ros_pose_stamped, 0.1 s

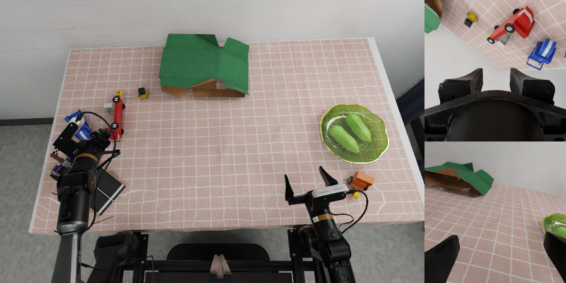R 178 -274 146, 96 11 -25, 16 -97 18, 100. L 301 343 226, 78 15 -61, -50 73 -46, 35. Camera -6 1 915, 37 0 -93, -4 -100 -2
right_pose: {position: {x: 0.1783, y: -0.2736, z: 0.1459}, orientation: {x: 0.780, y: 0.118, z: 0.614, w: 0.022}}
right_gripper: {position: 0.0998}
left_pose: {position: {x: 0.3009, y: 0.3431, z: 0.2259}, orientation: {x: -0.352, y: 0.824, z: -0.096, w: 0.433}}
left_gripper: {position: 0.0353}

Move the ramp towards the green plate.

left_pose: {position: {x: 0.2719, y: 0.3618, z: 0.2072}, orientation: {x: -0.363, y: 0.838, z: -0.044, w: 0.404}}
left_gripper: {position: 0.0361}
